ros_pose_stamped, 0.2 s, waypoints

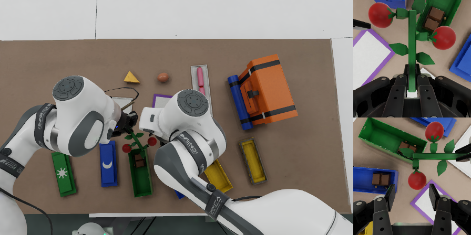R 453 70 157, -25 34 -91, 83 56 -2, 58. L 495 176 139, -21 -14 -97, -56 83 0, 11. Camera 450 -11 870, 12 1 -99, -1 -100 -1
right_pose: {position: {x: 0.4532, y: 0.0704, z: 0.1569}, orientation: {x: -0.458, y: -0.862, z: -0.094, w: 0.194}}
right_gripper: {position: 0.0577}
left_pose: {position: {x: 0.4950, y: 0.1762, z: 0.1388}, orientation: {x: 0.290, y: -0.948, z: 0.037, w: 0.122}}
left_gripper: {position: 0.0113}

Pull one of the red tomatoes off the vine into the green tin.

right_pose: {position: {x: 0.4533, y: 0.0810, z: 0.1418}, orientation: {x: -0.457, y: -0.862, z: -0.102, w: 0.191}}
right_gripper: {position: 0.0581}
left_pose: {position: {x: 0.4950, y: 0.1762, z: 0.1388}, orientation: {x: 0.291, y: -0.948, z: 0.037, w: 0.122}}
left_gripper: {position: 0.0000}
